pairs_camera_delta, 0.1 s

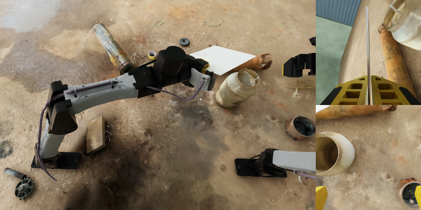R 479 -112 538, 2 0 100, 100 3 -2, 94. L 173 -137 581, 87 -29 40, -2 79 62, 1. Camera 744, -1 -45 -89

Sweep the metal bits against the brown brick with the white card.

R: position x=+0 y=+0 z=+0 rotation rx=+0.1 ry=+0.0 rz=+0.0 grip=+1 | L: position x=+45 y=+24 z=-5 rotation rx=+11.5 ry=+5.9 rz=+8.1 grip=-1
